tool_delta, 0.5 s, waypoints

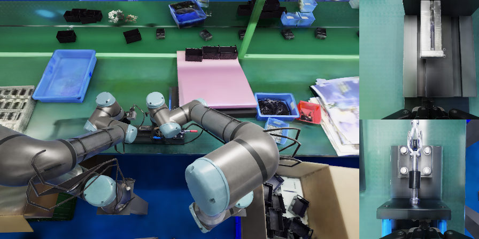R -107 949 452, -2 100 0, 0 0 -100, 0. L -294 996 488, 13 99 -1, -2 -1 -100, 0. Camera 1039, 0 87 49, 100 0 0

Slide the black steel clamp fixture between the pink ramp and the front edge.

R488500505500501502500 L496501501500499500500
